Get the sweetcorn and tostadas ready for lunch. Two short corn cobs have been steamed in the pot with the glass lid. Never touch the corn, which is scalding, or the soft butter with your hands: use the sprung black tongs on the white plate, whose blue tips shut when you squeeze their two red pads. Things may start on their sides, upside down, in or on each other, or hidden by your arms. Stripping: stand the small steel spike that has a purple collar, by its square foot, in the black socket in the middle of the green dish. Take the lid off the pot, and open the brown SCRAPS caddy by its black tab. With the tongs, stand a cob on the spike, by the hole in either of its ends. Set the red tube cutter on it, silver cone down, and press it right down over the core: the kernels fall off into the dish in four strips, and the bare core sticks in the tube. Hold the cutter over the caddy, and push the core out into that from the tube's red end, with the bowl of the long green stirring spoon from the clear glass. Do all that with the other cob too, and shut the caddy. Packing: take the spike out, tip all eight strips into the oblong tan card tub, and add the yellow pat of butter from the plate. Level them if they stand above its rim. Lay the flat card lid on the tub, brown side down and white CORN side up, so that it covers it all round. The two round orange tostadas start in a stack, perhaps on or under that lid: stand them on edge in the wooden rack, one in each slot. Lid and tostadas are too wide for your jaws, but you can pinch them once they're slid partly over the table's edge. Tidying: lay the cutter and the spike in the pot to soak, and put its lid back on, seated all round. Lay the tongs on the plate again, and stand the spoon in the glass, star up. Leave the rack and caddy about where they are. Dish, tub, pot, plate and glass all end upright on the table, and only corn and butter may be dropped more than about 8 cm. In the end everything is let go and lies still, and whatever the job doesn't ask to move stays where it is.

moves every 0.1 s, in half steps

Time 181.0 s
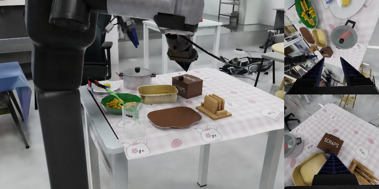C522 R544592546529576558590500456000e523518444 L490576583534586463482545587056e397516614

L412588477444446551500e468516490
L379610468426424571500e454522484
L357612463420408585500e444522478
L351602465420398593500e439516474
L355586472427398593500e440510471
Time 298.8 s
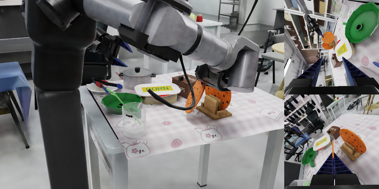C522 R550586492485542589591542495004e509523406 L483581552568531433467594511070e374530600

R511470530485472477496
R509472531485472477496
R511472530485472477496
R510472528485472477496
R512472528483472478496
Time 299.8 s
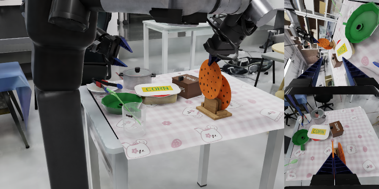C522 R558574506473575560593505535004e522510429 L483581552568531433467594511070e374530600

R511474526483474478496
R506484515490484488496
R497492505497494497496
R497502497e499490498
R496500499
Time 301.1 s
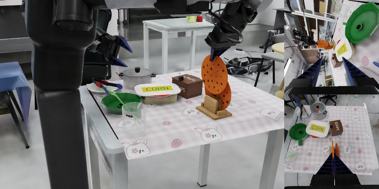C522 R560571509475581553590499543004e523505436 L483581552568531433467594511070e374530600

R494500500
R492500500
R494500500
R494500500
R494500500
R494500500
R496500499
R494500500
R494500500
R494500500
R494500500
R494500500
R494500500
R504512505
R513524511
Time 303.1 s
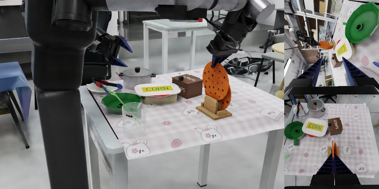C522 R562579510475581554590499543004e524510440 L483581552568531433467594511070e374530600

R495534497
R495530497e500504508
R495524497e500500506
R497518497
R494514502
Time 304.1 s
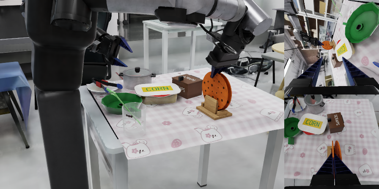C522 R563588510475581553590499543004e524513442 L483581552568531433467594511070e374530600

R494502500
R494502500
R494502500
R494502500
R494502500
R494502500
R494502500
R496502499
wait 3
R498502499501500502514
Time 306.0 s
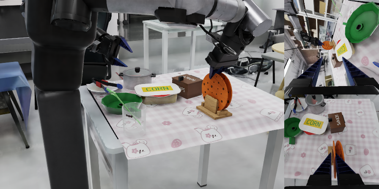C522 R562589510474581553590500544013e524513442 L483581552568531433467594511070e374530600

R503478497
R505458495
R506434492
R504422491
R506414492
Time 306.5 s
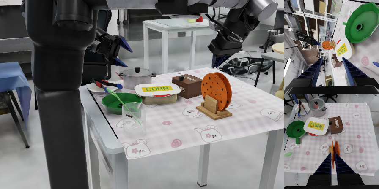C522 R563575507474581553590501543013e524507440 L483581552568531433467594511070e374530600

R506414492
R505448496
R504482501
hold
hold
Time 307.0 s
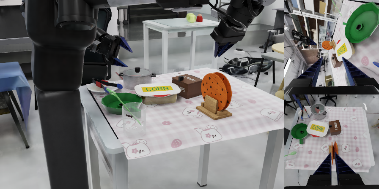C522 R564567507474581553590500543013e524502439 L483581552568531433467594511070e374530600

hold
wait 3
R498498501500500500540
R498498501500500500540
R500500500500500500532
R502500499500500500513
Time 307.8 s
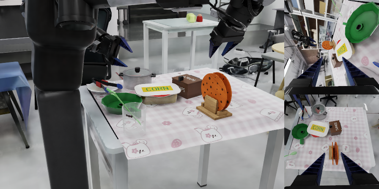C522 R563567507474581553590500544057e524502439 L483581552568531433467594511070e374530600

hold
hold
hold
hold
hold
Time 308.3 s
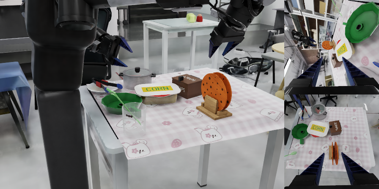C522 R563567507474581553590500544059e524502440 L483581552568531433467594511070e374530600

hold
hold
hold
hold
hold
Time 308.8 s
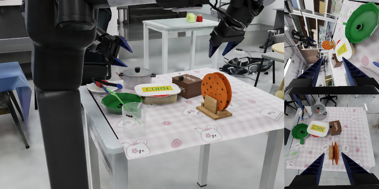C522 R563567507474581553590500544059e524502440 L483581552568531433467594511070e374530600

hold
hold
hold
hold
hold
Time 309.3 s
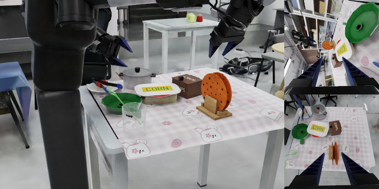C522 R563567507474581553590500544059e524502440 L483581552568531433467594511070e374530600

done
